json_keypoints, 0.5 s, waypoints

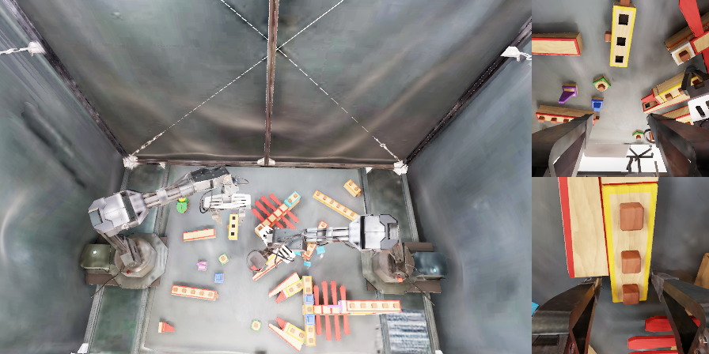R 58 -47 19, 5 -3 -100, 73 68 2, 47. L 107 125 174, -36 -5 -93, 10 -99 1, 56. Camera -220 17 1235, 43 -1 -90, 2 -100 2
{"right": {"points": [51.2, -43.3, 138.6, 33.0, -70.3, 18.3, 82.3, -24.4, 19.4]}, "left": {"points": [150.3, 131.1, 285.5, 110.8, 87.5, 174.3, 103.0, 162.7, 173.2]}}

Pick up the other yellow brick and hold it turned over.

{"right": {"points": [51.2, -42.9, 139.0, 33.2, -69.8, 18.6, 82.3, -23.9, 19.8]}, "left": {"points": [211.9, 123.1, 202.1, 165.3, 85.4, 91.2, 165.3, 162.7, 91.8]}}
